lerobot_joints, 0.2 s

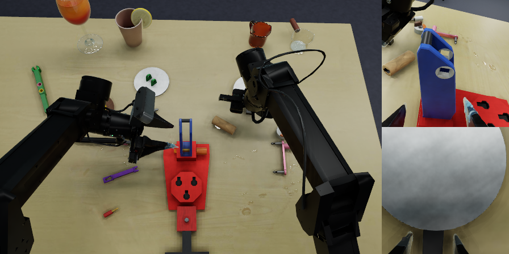R joints 16 151 143 -67 7 25, 548 -170 15, 26 -4 -96, -19 -98 -1, 34. L joints -12 133 102 -37 69 54, 441 36 94, -8 -94 -33, -98 0 21, 52. Camera 158 -11 746, 42 0 -91, -1 -100 0
{"right_j1.pos": 16.1, "right_j2.pos": 150.9, "right_j3.pos": 143.2, "right_j4.pos": -66.6, "right_j5.pos": 7.2, "right_j6.pos": 25.3, "right_grip.pos": 38, "left_j1.pos": -12.1, "left_j2.pos": 132.6, "left_j3.pos": 101.8, "left_j4.pos": -37.3, "left_j5.pos": 69.5, "left_j6.pos": 54.4, "left_grip.pos": 59}

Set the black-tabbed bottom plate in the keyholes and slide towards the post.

{"right_j1.pos": 16.0, "right_j2.pos": 151.1, "right_j3.pos": 143.5, "right_j4.pos": -67.1, "right_j5.pos": 7.0, "right_j6.pos": 24.8, "right_grip.pos": 0, "left_j1.pos": -12.1, "left_j2.pos": 132.6, "left_j3.pos": 101.8, "left_j4.pos": -37.3, "left_j5.pos": 69.5, "left_j6.pos": 54.4, "left_grip.pos": 57}
